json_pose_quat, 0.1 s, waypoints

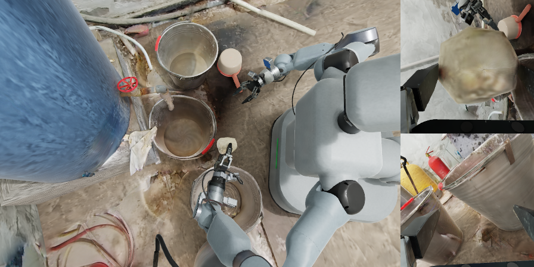R 272 -241 307, 71 68 -14, 51 -65 -56, 87. L 320 43 466, -16 -96 -25, 26 20 -95, 84. Camera 408 255 1516, 3 -24 -97, -99 -11 0
{"right": {"position": [0.272, -0.241, 0.307], "rotation": [0.411, -0.754, -0.064, -0.508], "gripper": 0.087}, "left": {"position": [0.320, 0.043, 0.466], "rotation": [0.018, 0.152, 0.775, -0.614], "gripper": 0.084}}

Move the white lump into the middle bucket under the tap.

{"right": {"position": [0.281, -0.213, 0.334], "rotation": [0.427, -0.720, -0.158, -0.524], "gripper": 0.096}, "left": {"position": [0.318, 0.026, 0.477], "rotation": [0.023, 0.141, 0.758, -0.637], "gripper": 0.043}}
